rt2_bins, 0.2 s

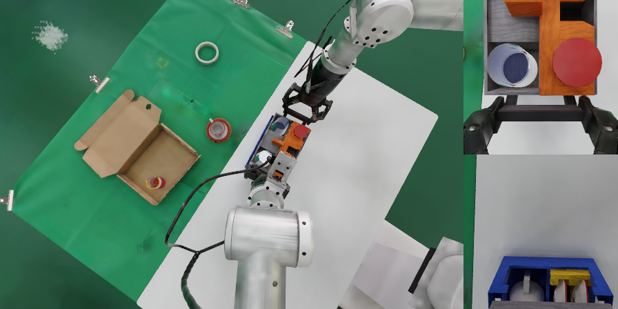R 357 -222 178, -3 26 -97, -100 -10 0, 76. L 337 -17 176, 3 -34 -94, -100 -10 1, 76. Camera 402 84 886, 8 -13 -99, -83 -55 0

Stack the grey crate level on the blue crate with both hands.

0 128 128 124 128 128 128 123 128 128 123 128 128 128 123
